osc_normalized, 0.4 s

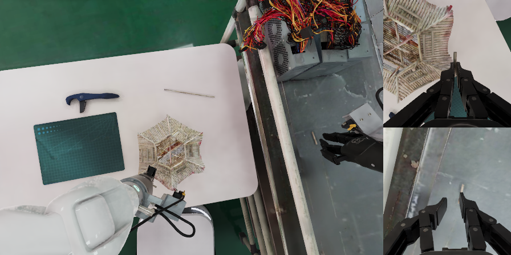R 462 -402 268, 22 12 -97, 51 -86 1, 19. L 337 79 181, -8 -4 -100, -90 44 5, 3. Camera 452 1 865, 7 -7 -100, -1 -100 7

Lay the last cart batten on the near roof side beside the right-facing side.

[0.027, -0.062, -0.194, 0.013, -0.032, -0.191, 0.59, 0.025, -0.082, -0.128, -0.016, -0.034, -0.018, 0.98]
